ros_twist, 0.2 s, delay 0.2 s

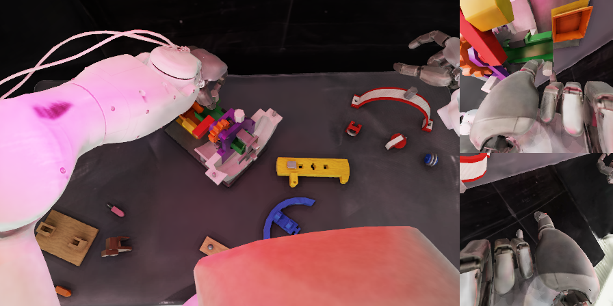R 620 -329 215, 52 50 -69, -75 66 -8, 52, tips -53 -64 201, -50 -127 201, -25 -78 96, -5 -81 91, 14 -87 81. L 574 101 155, 2 -3 -100, 97 -23 2, 25, tips -46 77 195, -45 110 195, -26 76 99, -5 79 94, 13 84 84. Camera 175 75 803, 37 -1 -93, -3 -100 0

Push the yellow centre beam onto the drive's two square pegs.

right_twist: {linear: {x: 0.000, y: 0.000, z: 0.000}, angular: {x: 0.00, y: 0.00, z: 0.00}}
right_gripper: {position: 0.055}
right_thumb: {thumb_x: 0.000, thumb_y: 0.000, thumb_z: 0.000}
right_index: {index_x: 0.000, index_y: 0.000, index_z: 0.000}
right_middle: {middle_x: 0.000, middle_y: 0.000, middle_z: 0.000}
right_ring: {ring_x: 0.000, ring_y: 0.000, ring_z: 0.000}
right_little: {little_x: 0.000, little_y: 0.000, little_z: 0.000}
left_twist: {linear: {x: 0.008, y: -0.056, z: 0.097}, angular: {x: 0.00, y: 0.00, z: 0.00}}
left_gripper: {position: 0.030}
left_thumb: {thumb_x: 0.000, thumb_y: 0.000, thumb_z: 0.000}
left_index: {index_x: 0.000, index_y: 0.000, index_z: 0.000}
left_middle: {middle_x: 0.000, middle_y: 0.000, middle_z: 0.000}
left_ring: {ring_x: 0.000, ring_y: 0.000, ring_z: 0.000}
left_little: {little_x: 0.000, little_y: 0.000, little_z: 0.000}
